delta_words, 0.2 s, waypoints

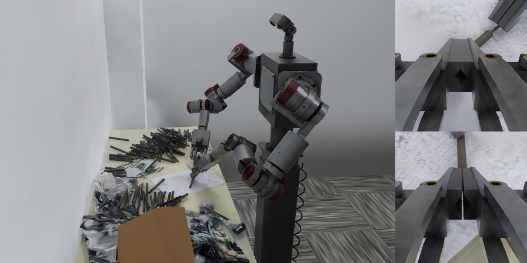R -7 834 1766, -14 70 -70, -98 -1 19, 1. L -18 828 1693, -43 70 57, 80 1 60, 0. Camera 856, 0 34 94, 100 0 0

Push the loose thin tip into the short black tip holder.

R left 1 near 7 tipaway 0 close 1 L down 2 near 1 tipright 1
